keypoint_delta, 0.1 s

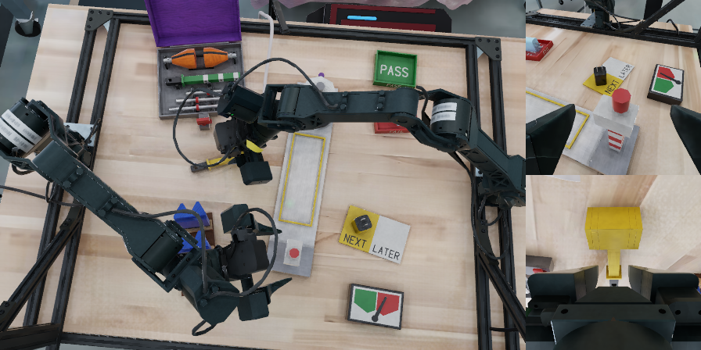R -64 921 297, -53 84 -15, 26 0 -96, 32. L 33 796 68, 85 50 17, 20 0 -98, 80. Camera 964, 0 97 26, 100 0 0

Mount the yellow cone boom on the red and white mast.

R500502500501501495499501504 L500500500501500496499500504
